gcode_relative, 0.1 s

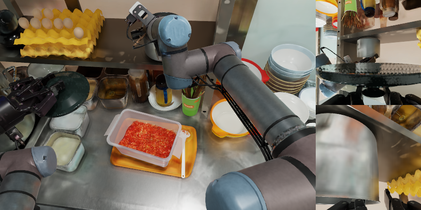R 703 106 469, 78 36 -50, -42 91 0, 35. L 381 313 537, 79 -61 -6, 61 79 0, 38. Camera -16 7 957, 60 6 -80, 4 -100 -5

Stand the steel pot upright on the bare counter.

T1 G91 G1 X0.0 Y0.0 Z0.0 A0.0 B0.0 C0.0 S34.9
T2 G91 G1 X0.0 Y0.0 Z0.0 A0.0 B0.0 C0.0 S0.2
